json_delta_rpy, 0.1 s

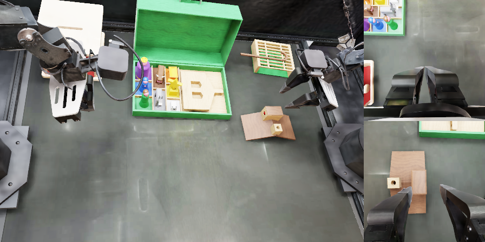R 132 -239 102, -1 51 -86, 100 3 1, 40. L 67 237 154, 0 -38 -93, -100 0 -1, 0. Camera -260 191 700, 46 -21 -86, -10 -98 19

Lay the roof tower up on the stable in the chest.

{"right": {"position": {"x": -0.9, "y": -0.6, "z": -4.0}, "rotation": {"roll": -0.4, "pitch": 0.0, "yaw": 0.0}}}
